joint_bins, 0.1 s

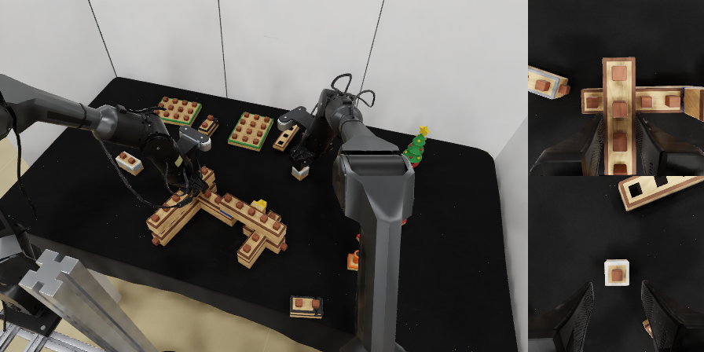R joints 21 135 -109 10 57 -45, 468 -98 69, 12 23 -97, 87 -50 -1, 51. L joints -36 99 -52 12 32 -28, 293 132 78, 24 -6 -97, -27 -96 -1, 33. Camera -133 -193 736, 60 20 -77, 32 -95 0

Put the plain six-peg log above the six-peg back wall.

128 128 128 128 128 128 132 128 128 128 128 128 128 121
